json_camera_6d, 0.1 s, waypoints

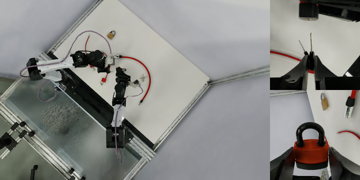R -104 -136 1118, 16 -91 39, 1 40 92, 46. L -185 -138 1116, 69 22 69, 5 94 -34, 6. Camera 1277, 0 -8 -100
{"right": {"position": [-0.104, -0.136, 1.118], "rotation": [0.987, 0.144, -0.075, 0.011, 0.398, 0.917], "gripper": 0.046}, "left": {"position": [-0.185, -0.138, 1.116], "rotation": [0.720, -0.272, -0.639, 0.048, 0.937, -0.345], "gripper": 0.006}}

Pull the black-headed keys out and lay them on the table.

{"right": {"position": [-0.084, -0.115, 1.148], "rotation": [0.987, 0.001, -0.161, 0.133, 0.563, 0.816], "gripper": 0.001}, "left": {"position": [-0.185, -0.138, 1.116], "rotation": [0.720, -0.272, -0.639, 0.051, 0.938, -0.343], "gripper": 0.000}}
